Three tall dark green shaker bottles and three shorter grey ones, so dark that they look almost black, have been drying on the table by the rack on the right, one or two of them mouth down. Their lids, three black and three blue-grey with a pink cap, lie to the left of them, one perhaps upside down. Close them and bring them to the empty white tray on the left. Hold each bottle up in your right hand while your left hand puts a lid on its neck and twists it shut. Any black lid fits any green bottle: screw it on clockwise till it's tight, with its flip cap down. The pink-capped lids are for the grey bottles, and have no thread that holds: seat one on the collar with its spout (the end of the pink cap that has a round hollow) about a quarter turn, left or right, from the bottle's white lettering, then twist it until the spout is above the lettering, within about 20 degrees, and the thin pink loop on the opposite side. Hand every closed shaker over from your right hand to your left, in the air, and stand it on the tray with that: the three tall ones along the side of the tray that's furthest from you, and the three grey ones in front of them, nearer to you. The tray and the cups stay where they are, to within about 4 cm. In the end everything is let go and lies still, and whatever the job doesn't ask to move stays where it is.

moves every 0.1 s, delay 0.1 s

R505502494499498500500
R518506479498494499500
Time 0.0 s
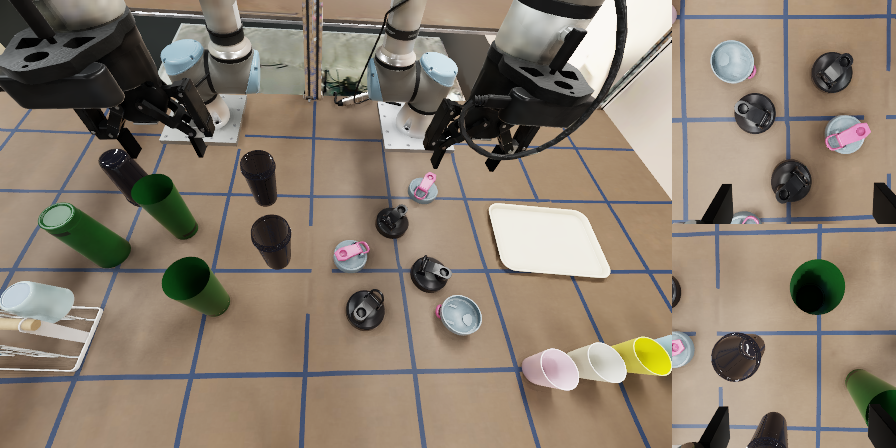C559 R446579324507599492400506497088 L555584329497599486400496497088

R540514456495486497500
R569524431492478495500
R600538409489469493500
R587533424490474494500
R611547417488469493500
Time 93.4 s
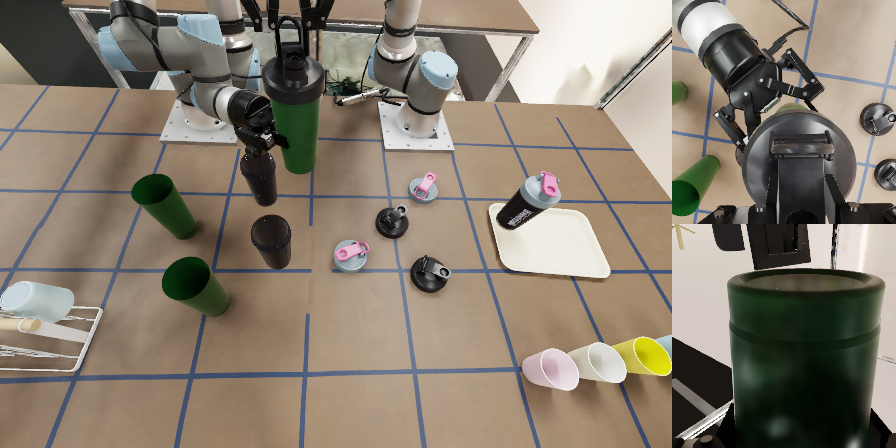C559 R493586350576474440562499579076 L488555353501600500599499517031

R500498500 L499503500500542500490
R500497500 L499502500501541500490
R500497500 L500502500501541500490
R500497500 L500502500501541500490
R500497499 L500503500501541500490
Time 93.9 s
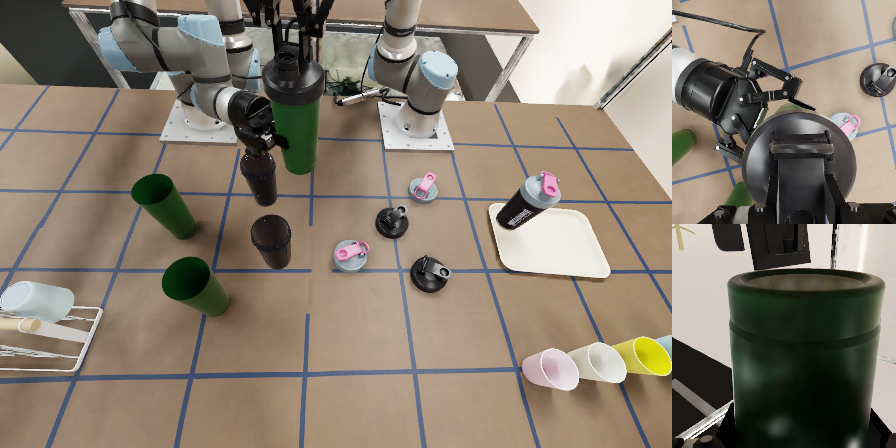C559 R493586351576475440562499579076 L487555353501600500596499474031

R500497499 L500503500501542500490
R500498499 L500503499500542500490
R500498499 L500503499500542500490
R500498499 L500503500501541500490
R500497499 L501503500501541500490
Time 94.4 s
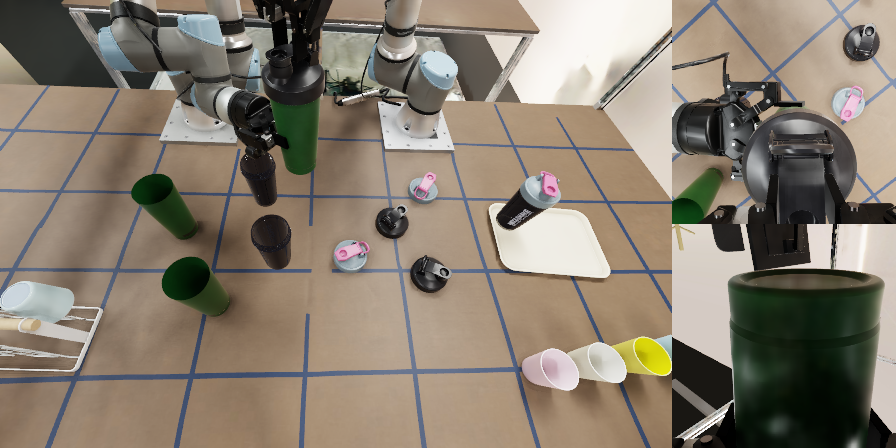C559 R493586351576475440562499579076 L487555354500600500576500435031

R500497500 L501503500501541500490
R500497499 L501503500501541500490
R500497499 L501503499500541500490
R500497499 L501503499500541500490
R500497500 L501503499500542500490
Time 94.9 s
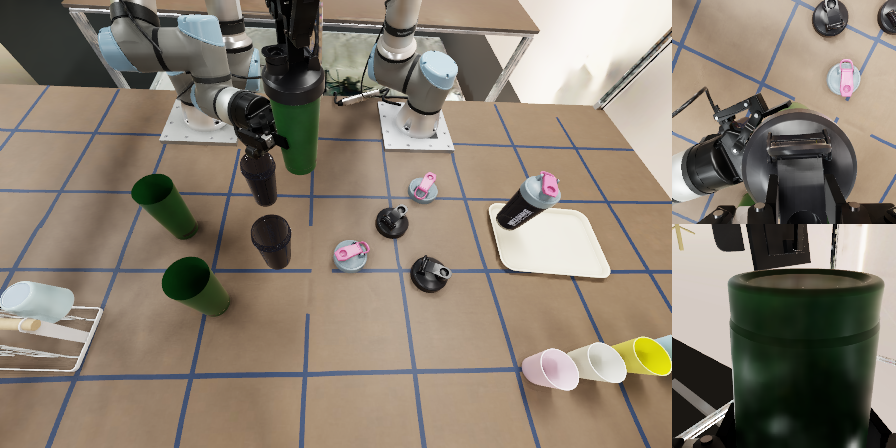C559 R493586350576475440562499579076 L487555354500600500542500409033

R500497500 L500500500500500500490
R500498500 L500500500500500500467
L500499500500492500466
L500498500500494500466
L501498500500497500467
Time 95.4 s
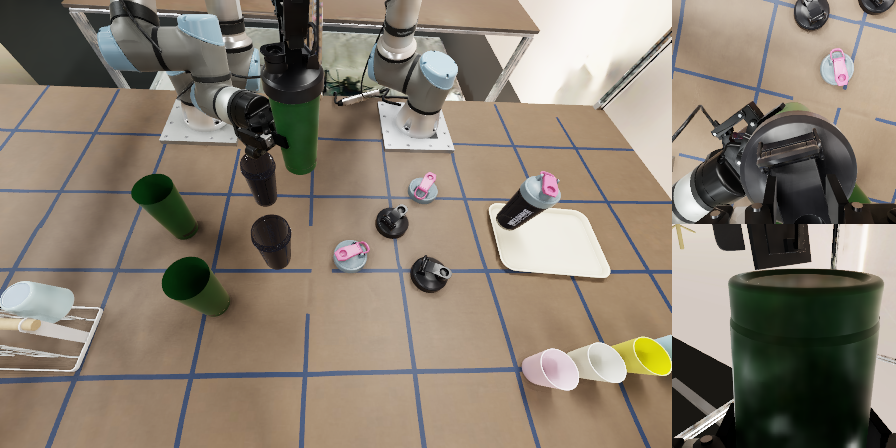C559 R493585350576474440562500578076 L487555354500600500528500404034

L501497500
L501497500
L501497501
R500502500 L501498500
R500503500
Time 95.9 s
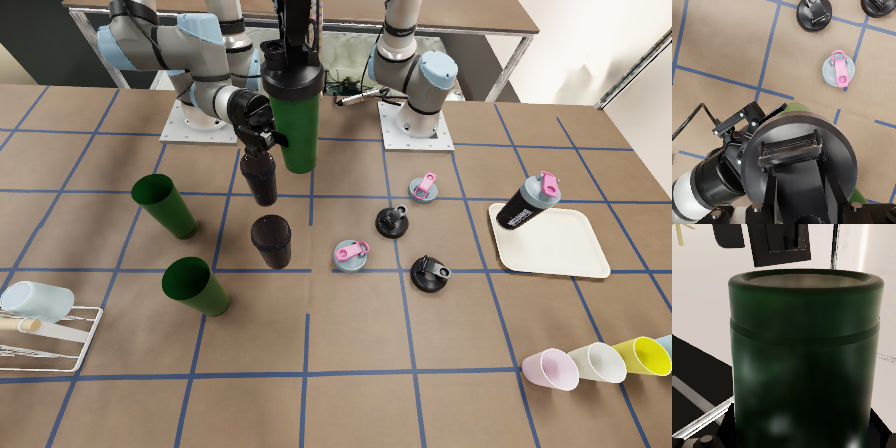C559 R493584350576474440562500579076 L487554354500600500530500405034

R500503500
R500503500 L500499500500500500540
R500503500 L500499500500500500540
R500503500 L500499500500500500540
R500503500 L500499500500500500540
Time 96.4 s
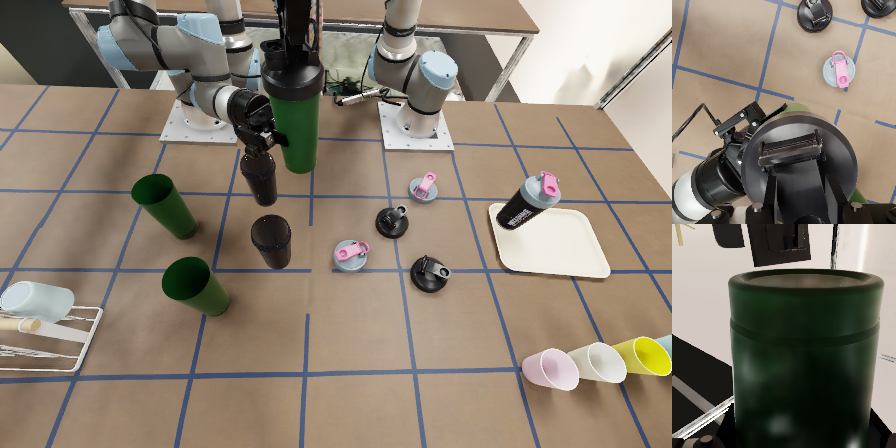C559 R493584350576474440562500579076 L487554354500600500530500405034

R500503500 L505486496500500501540
R500502500 L509475493501500501538
R500502500 L516467489505500508522
L521464485509500514515
L526464483513500519514
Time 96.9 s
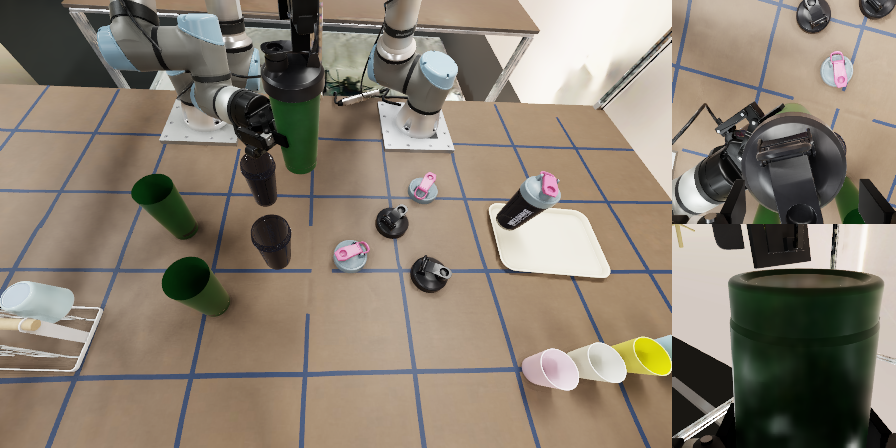C559 R493585350576474440562500579076 L489549353498600501530502405078

L529465481515500523507
L531467479517500525500
L532468478517500526500
L525477482518481517500
L517484487519464507500
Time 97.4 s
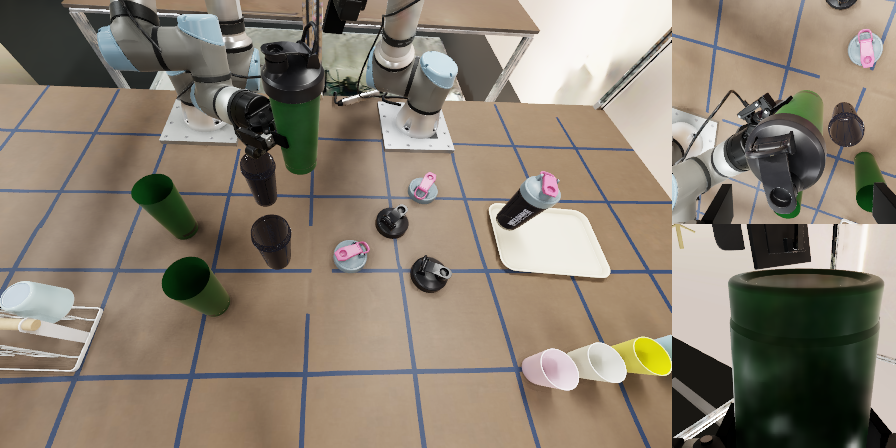C559 R493585350576474440562500578076 L498538348475595517527523407088

L510492492522448497500
L505496496524438490500
L503499497519450490500
L502500498513465492500
L501501499508480495500
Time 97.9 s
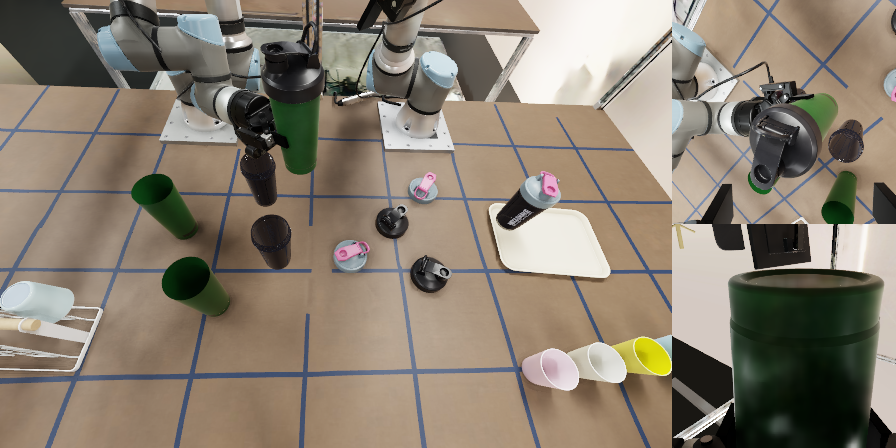C559 R493585350576474440562500578076 L501535345466592522566540436088

L501501499504490498500
L501501499502495499500
hold
hold
hold
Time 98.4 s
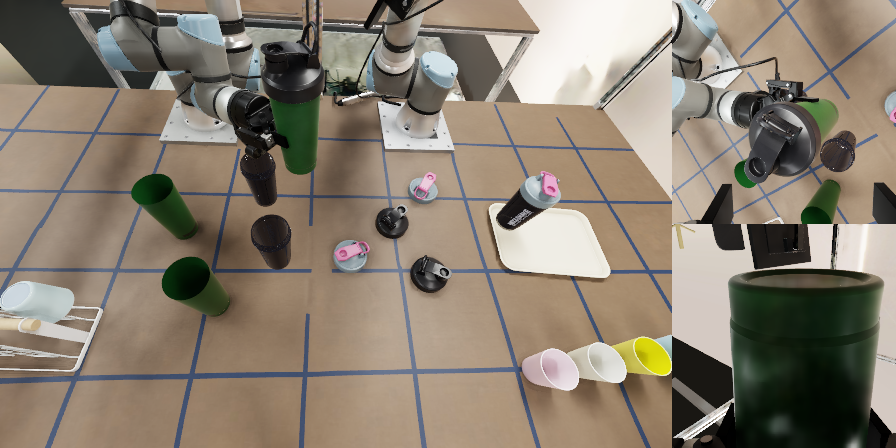C559 R493585350576474440562500578076 L501535345466591522575540448088

L499505499502498500500
L498518498509493501500
L497537496520484502500
L497558495533474502500
L497577494546464502500
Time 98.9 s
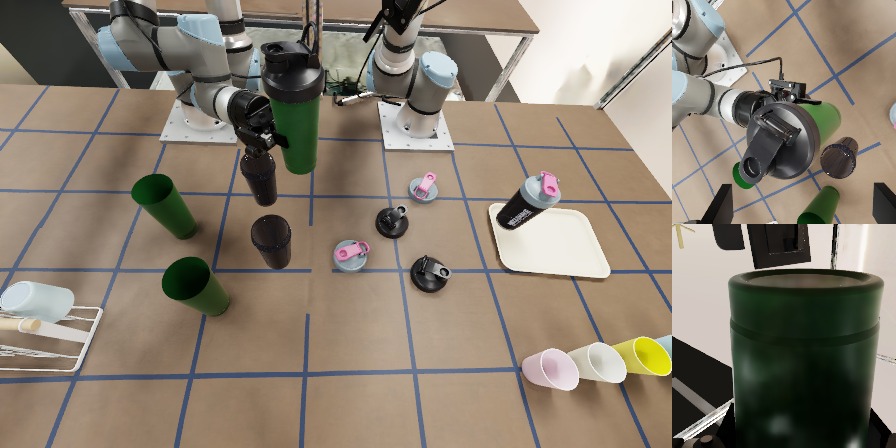C559 R493585350576474440562500578076 L501539344464589527578545456088

L497592495557456500500
L498601497566450499500
L499603500572447497500
L501601503574447495500
L502593505573450494500
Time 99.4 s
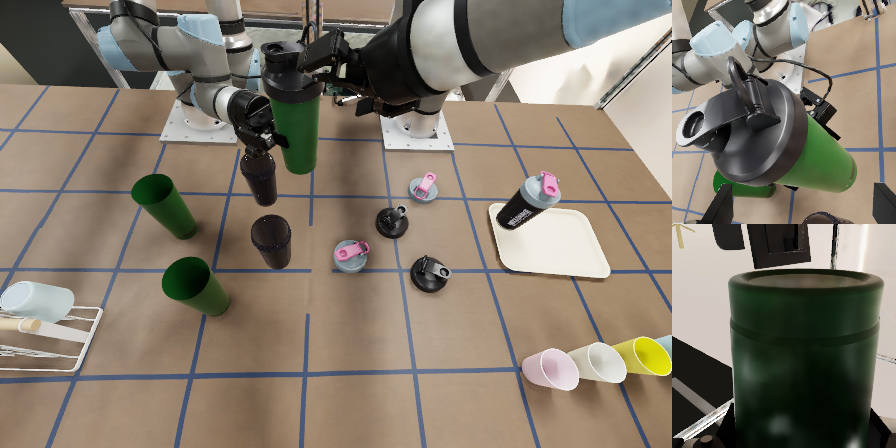C559 R493585350576474440562500579076 L500566343444565552582551525088

L503582506568455493500
L503568506559463494500
L502550505545473495500
L502533503529483497500
L501519502517490498500
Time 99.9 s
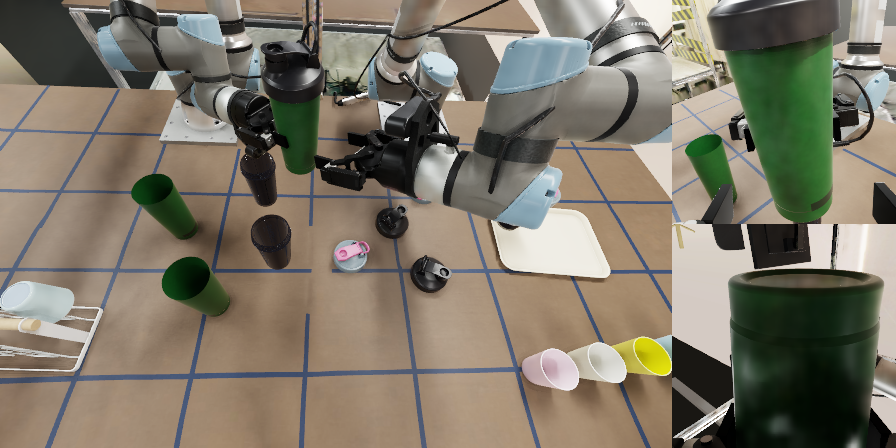C559 R493585350576474440562500579076 L501590345422532554560510580088

L500510501508495499500
L500505501504498500500
L500502500
hold
hold
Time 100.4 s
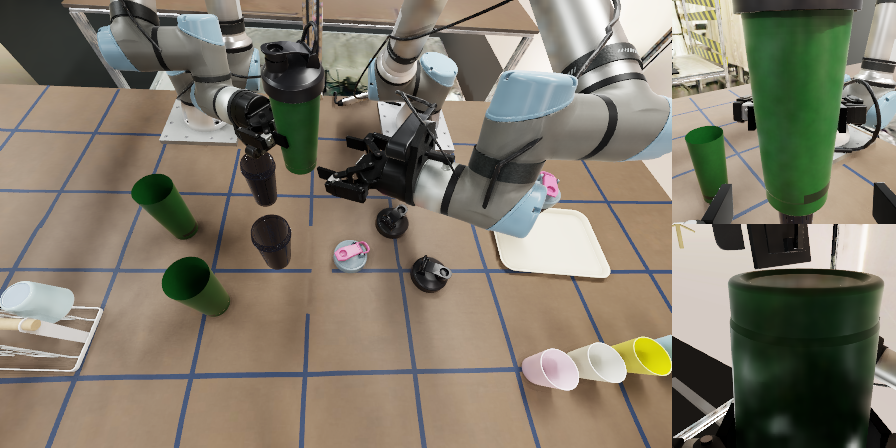C559 R493585350576474440562500579076 L501593345419527553555500584088

L482507510
L451520530500500498500
L436525543
L443521539
L460513529
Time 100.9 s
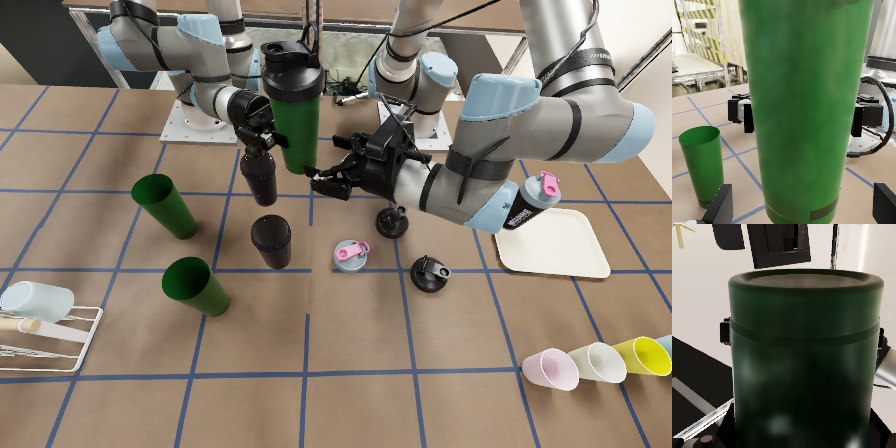C559 R493585350576474440562500579076 L493597350419527553554499584088

L477507518
L488502510
L494500505
L497499503
L499499502
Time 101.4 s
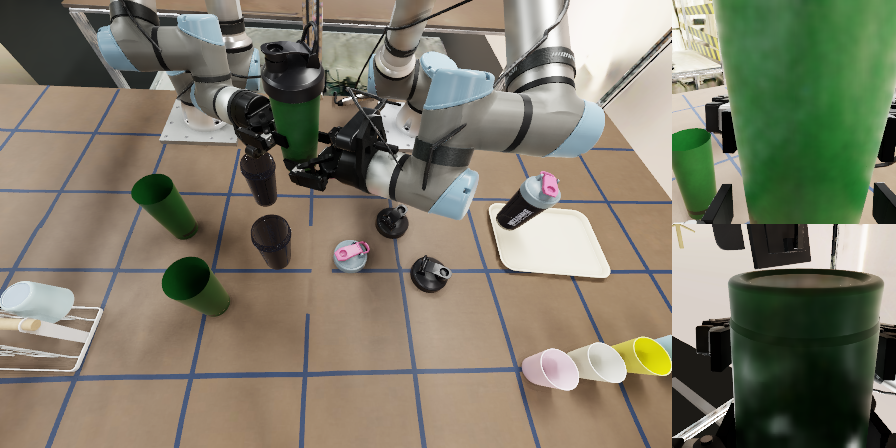C559 R493585350576474440562500579075 L485600355420527553554499584088

L500499501
hold
hold
hold
L501500499500500500460
L501500499500500500460
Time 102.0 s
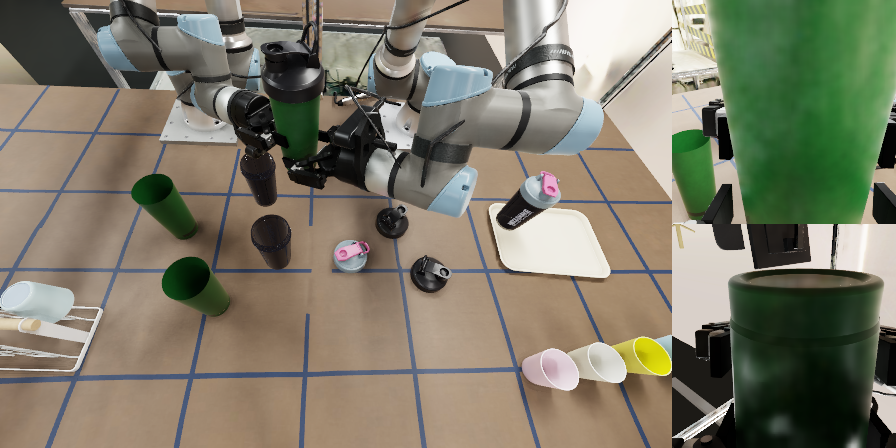C559 R493585350576474440562500579075 L485600356420528553555499584088

L501500499500500500460
hold
L500500499500500500460
L500500499500500500460
L500500500500500500460
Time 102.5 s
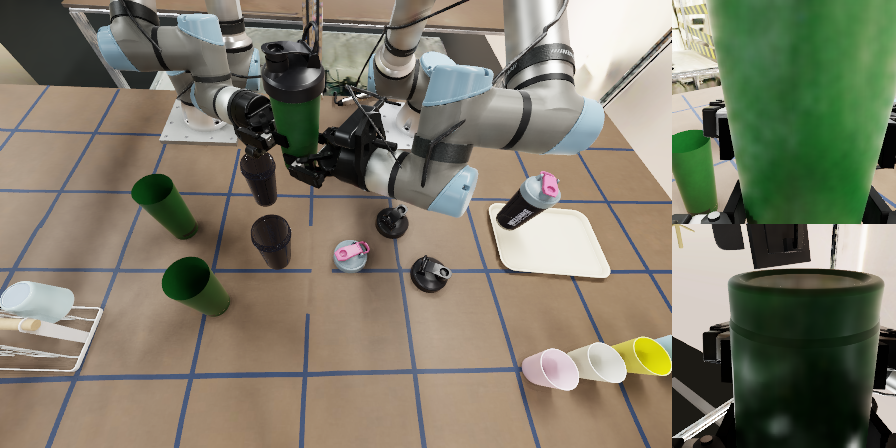C559 R493585350576474440562500579076 L485600356420528553555499584072

R500501500500500500514 L500500500500500500460
R500501500500500500513
R500500500500500500513
R500500500500500500513
R494494504500500500513 L505494496
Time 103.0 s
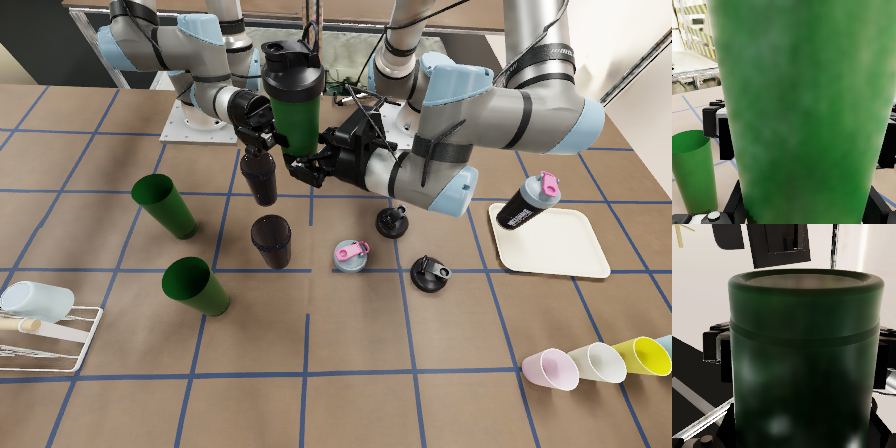C559 R493585350576474440562500579082 L485600356420528553555499584072

R489488509 L510488491
R483476514 L517475486
R478465518 L522464482
R477455519 L522454482
R478447518 L522447483
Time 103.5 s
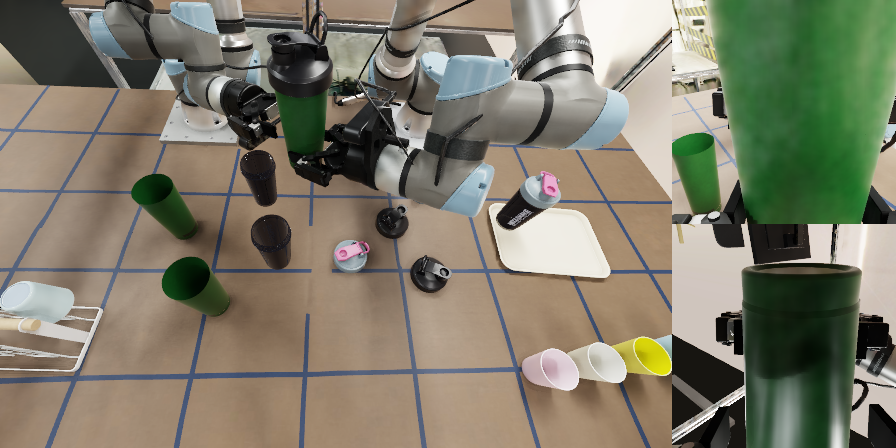C559 R489580353576474440562500579088 L489594353420528553555499584072

R484457513485505512500 L516457488
R490469509470510524500 L510470492
R494483505456515535500 L505483496
R497491503447518542500 L502492498
R499496501443520546500 L501497499
